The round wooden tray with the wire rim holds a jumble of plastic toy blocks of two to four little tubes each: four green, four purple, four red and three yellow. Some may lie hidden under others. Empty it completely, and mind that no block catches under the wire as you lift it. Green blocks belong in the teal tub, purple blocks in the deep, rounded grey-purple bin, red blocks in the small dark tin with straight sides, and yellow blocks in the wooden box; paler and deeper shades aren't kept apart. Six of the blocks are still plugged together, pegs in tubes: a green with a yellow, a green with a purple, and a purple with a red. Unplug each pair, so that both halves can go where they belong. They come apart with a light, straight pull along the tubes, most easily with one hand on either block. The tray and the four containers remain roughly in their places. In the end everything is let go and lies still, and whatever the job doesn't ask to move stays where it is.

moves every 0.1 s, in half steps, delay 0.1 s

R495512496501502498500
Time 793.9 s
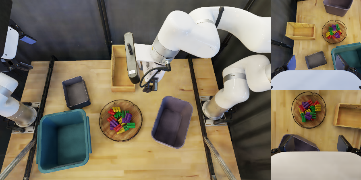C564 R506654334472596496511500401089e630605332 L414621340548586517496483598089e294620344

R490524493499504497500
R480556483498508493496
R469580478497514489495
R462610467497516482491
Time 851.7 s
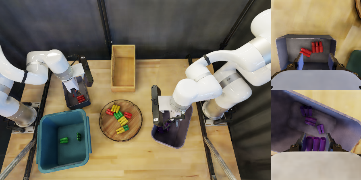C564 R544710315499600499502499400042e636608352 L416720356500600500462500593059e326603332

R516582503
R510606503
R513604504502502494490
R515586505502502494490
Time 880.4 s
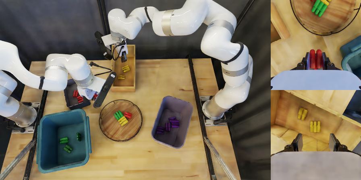C564 R477711406500600500540500408058e569618357 L444707341500600500537500593028e345601330

L489504507
L479508514
L452522533
L431532547500502500490
L404544560
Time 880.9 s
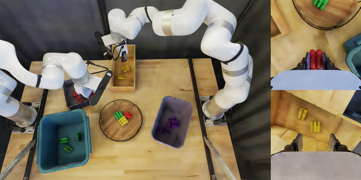C564 R477711406500600500540500408058e569618357 L435711347500600501539499592028e339601331

L392550564
L389554568
L392554564
L414546548
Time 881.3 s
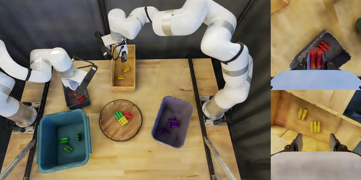C564 R477711406500600500540500408058e569618357 L414722362500600501539499592028e328602334

L435540534497500501490
L467538519
L485542508
L491554501
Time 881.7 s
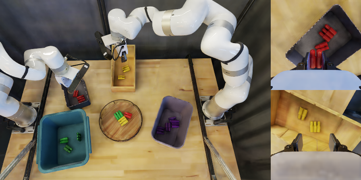C564 R477711406500600500540500408058e569618357 L406730367501600500540499592028e328603334

L492564500
L490554499
L489538501
L496518501500500500518
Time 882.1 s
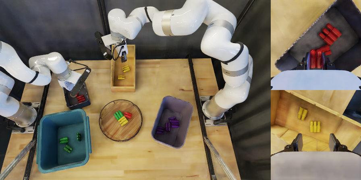C564 R477711406500600500540500408058e569618357 L405740367500600500539500592028e337601334

L496508501500500500518
L498502499500500500516
L500500500502500501505
hold
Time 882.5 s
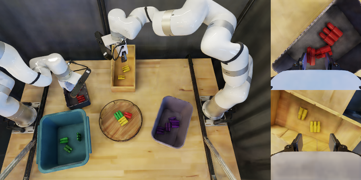C564 R477711406500600500540500408058e569618357 L405740367500600501539499592044e339601334

hold
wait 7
L500486500
L500472500
L506448500
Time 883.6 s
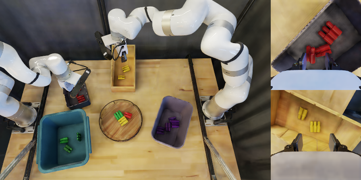C564 R477711406500600500540500408058e569618357 L404738367499600501539500592044e335602334

L506432500499504497500
L530442491499510496500
L550462480501514496500
L576484459501518498505
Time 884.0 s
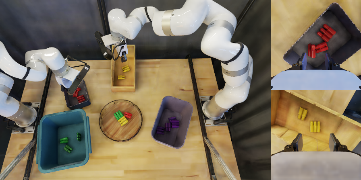C564 R477711406500600500540500408058e569618357 L408728364500600500544500590044e330602334

L599494445500520500505
L614500437501524503506
L623500436502526501500
L625502435504526501505
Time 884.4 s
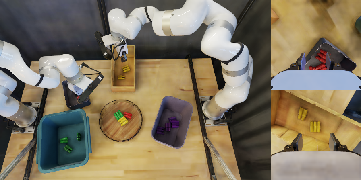C564 R477711406500600500540500408058e569618357 L431727351500600499558501581051e346602331

L626502433504526501500
L627502431502526501506
L627502431502526501500
L614510437503524499505
